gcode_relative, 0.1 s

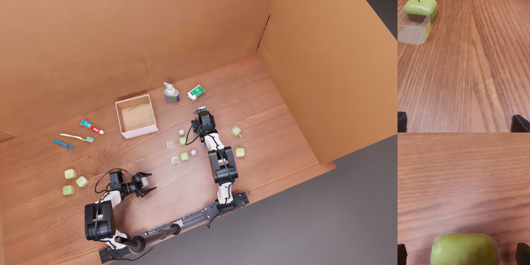R 462 -311 49, 63 -8 -78, -10 -99 2, 72. L 248 50 47, -1 -90 -43, -100 0 3, 69. Camera 3 -113 1429, 28 -11 -95, -37 -93 0

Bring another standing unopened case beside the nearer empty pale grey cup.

T1 G91 G1 X0.0 Y0.0 Z0.0 A0.0 B0.0 C0.0 S72.9
T2 G91 G1 X0.0 Y0.0 Z0.0 A0.0 B0.0 C0.0 S69.8
